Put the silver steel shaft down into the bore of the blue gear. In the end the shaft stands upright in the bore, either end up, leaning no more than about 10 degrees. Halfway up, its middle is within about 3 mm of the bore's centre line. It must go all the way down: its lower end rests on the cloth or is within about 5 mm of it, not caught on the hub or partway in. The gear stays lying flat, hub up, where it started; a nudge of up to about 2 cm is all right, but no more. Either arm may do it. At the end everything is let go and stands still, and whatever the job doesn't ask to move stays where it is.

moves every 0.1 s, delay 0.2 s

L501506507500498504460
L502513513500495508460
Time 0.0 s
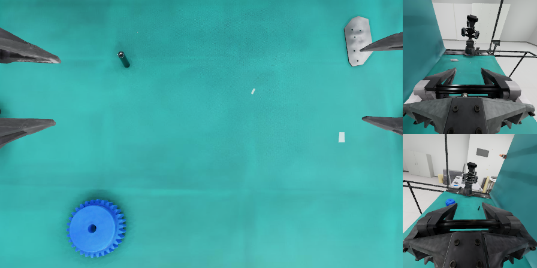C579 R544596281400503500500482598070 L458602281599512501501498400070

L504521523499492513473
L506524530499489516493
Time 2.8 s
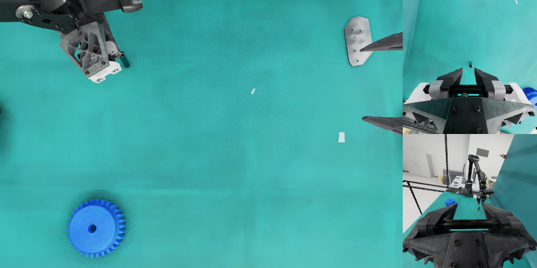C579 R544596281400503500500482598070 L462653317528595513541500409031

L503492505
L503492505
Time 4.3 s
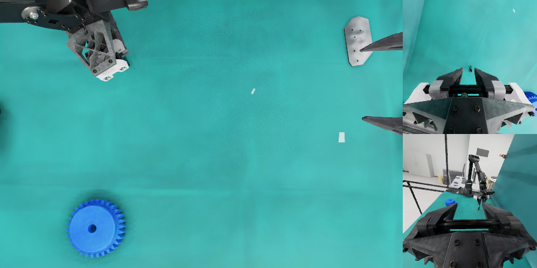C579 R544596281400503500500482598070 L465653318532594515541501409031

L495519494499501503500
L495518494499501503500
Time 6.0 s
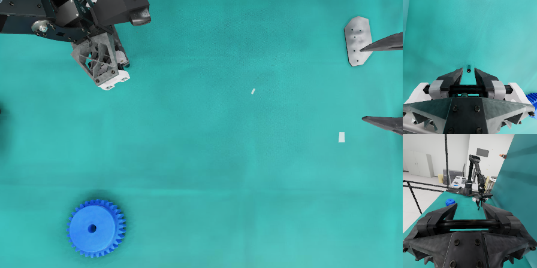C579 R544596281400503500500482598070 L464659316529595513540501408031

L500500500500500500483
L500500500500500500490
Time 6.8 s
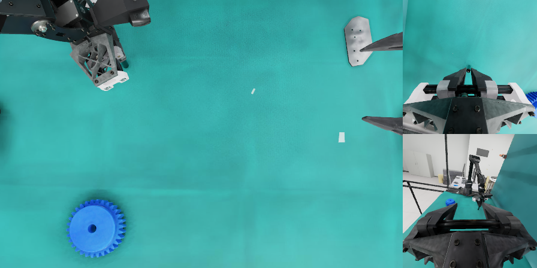C579 R544596281400503500499482598070 L463658315527596512537501407011

L503467456501517500490
L503474457501516500490
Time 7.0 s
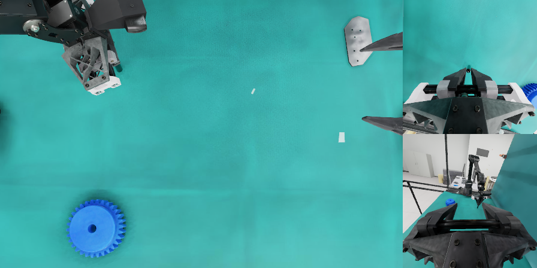C579 R544596281400503500499482598070 L462653309526596509528501404011

L502480464501513501490
L501483465501512501490
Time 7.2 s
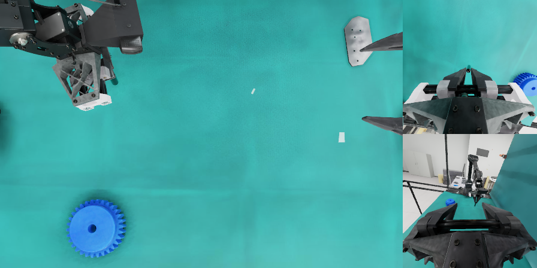C579 R544596281400503500499482598070 L461649301525597506518502402011

L502484464500512500490
L502485464500512500490
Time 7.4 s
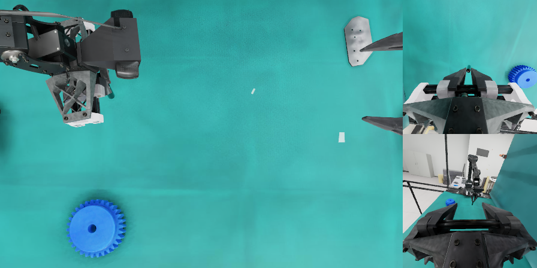C579 R544596281400503500499482598070 L460648295523597505511502401011

L503486463500512500490
L502487461500513500490
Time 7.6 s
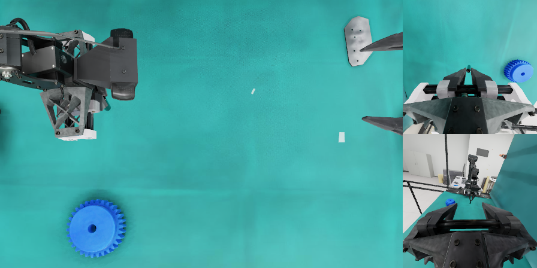C579 R544596281400503500499482598070 L460646287522598502501502400011

L502488462500512500490
L502488462500512500490
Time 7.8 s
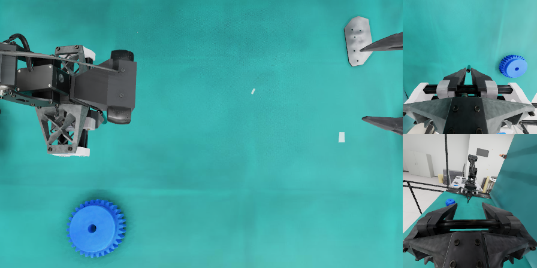C579 R544596281400503500499482598070 L459645280520598501493502400011

L502489461500512500490
L502490462500512500490
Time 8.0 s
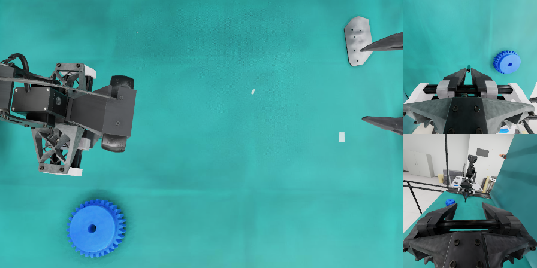C579 R544596281400503500499482598070 L458644275519598500487502401011

L501492461500512501490
L501494460500512501490
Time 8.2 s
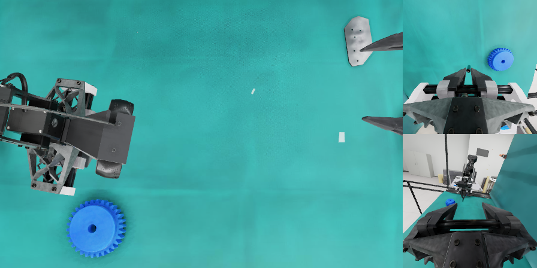C579 R544596281400503500499482598070 L458643268518598498480502402011

L502495462500512501490
L501496463499511501490
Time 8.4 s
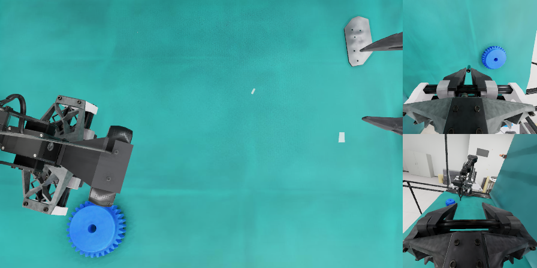C579 R544596281400503500499482598070 L457643262517599497473502404011

L502497467499510501490
L502497471499508501490
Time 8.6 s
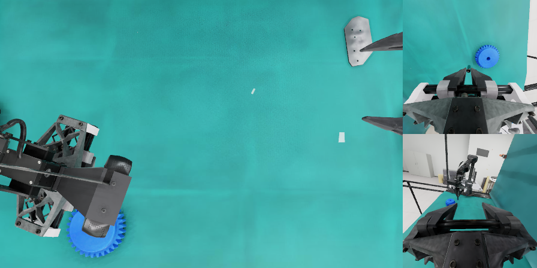C579 R544596281400503500499482598070 L456643254515599496464502407011

L502497476499507500490
L502496480499506500490
